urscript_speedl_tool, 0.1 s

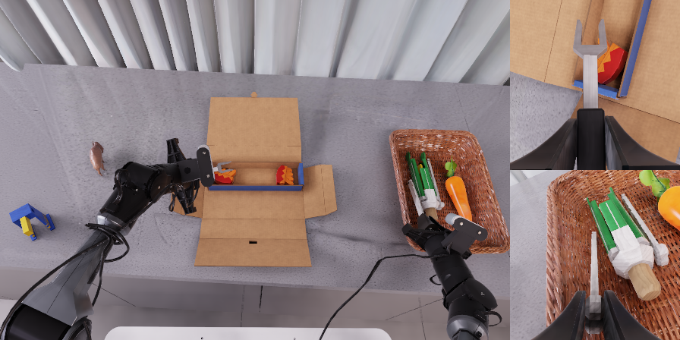R 395 767 301, 5 47 88, 91 34 -24, 11. L -136 718 393, 24 82 52, 25 46 -85, 18. Camera 854, 0 87 49, 100 0 0

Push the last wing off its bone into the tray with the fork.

speedl(in_tool([0.000, 0.000, 0.000, 0.00, 0.00, 0.00]), a=5) # right
rq_move(255) # right
speedl(in_tool([-0.093, 0.012, -0.027, 0.08, -0.05, -0.47]), a=5) # left
rq_move(255) # left
